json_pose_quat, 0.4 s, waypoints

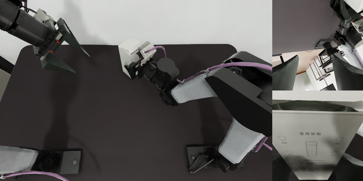R 399 4 83, 74 67 -7, 67 -74 1, 66. L 278 158 255, 7 -49 -87, 54 -72 45, 61. Camera 55 4 557, 39 -3 -92, -3 -100 2
{"right": {"position": [0.399, 0.004, 0.083], "rotation": [0.241, -0.682, -0.269, -0.636], "gripper": 0.066}, "left": {"position": [0.278, 0.158, 0.255], "rotation": [0.254, 0.925, 0.279, -0.037], "gripper": 0.061}}

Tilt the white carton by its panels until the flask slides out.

{"right": {"position": [0.387, -0.010, 0.119], "rotation": [0.128, -0.642, -0.369, -0.659], "gripper": 0.061}, "left": {"position": [0.278, 0.149, 0.239], "rotation": [0.252, 0.926, 0.280, -0.040], "gripper": 0.060}}
